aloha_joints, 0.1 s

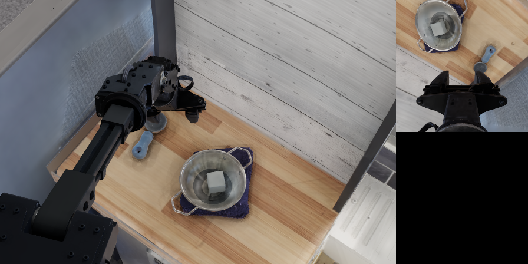R joints 21 9 18 -5 47 -10, 332 109 115, 28 0 -96, -52 84 -15, 44. Camera 16 -155 858, 37 26 -89, 58 -82 0
[0.367, 0.160, 0.320, -0.084, 0.820, -0.168, 0.85]

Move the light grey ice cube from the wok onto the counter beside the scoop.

[0.256, 0.129, 0.379, -0.019, 0.848, -0.344, 0.83]
